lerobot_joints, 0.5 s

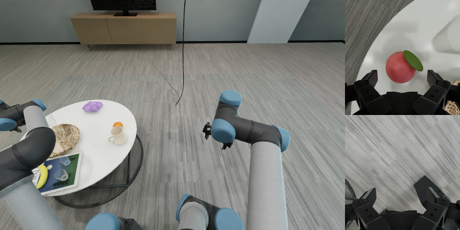R joints -204 -117 116 -88 -90 18, 323 -248 252, -1 -1 -100, -67 -74 1, 85. L joints -138 -37 45 -111 -93 12, 573 933 94, 20 12 -97, 50 -86 0, 85. Camera -90 -20 881, 70 -2 -72, -3 -100 0
{"right_j1.pos": -204.2, "right_j2.pos": -117.4, "right_j3.pos": 115.9, "right_j4.pos": -88.0, "right_j5.pos": -90.5, "right_j6.pos": 18.5, "right_grip.pos": 100, "left_j1.pos": -138.1, "left_j2.pos": -37.0, "left_j3.pos": 44.7, "left_j4.pos": -111.2, "left_j5.pos": -92.8, "left_j6.pos": 11.6, "left_grip.pos": 100}

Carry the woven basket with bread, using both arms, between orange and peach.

{"right_j1.pos": -204.2, "right_j2.pos": -117.4, "right_j3.pos": 115.9, "right_j4.pos": -88.0, "right_j5.pos": -90.5, "right_j6.pos": 18.5, "right_grip.pos": 100, "left_j1.pos": -137.0, "left_j2.pos": -33.4, "left_j3.pos": 35.6, "left_j4.pos": -95.2, "left_j5.pos": -97.0, "left_j6.pos": 24.6, "left_grip.pos": 100}
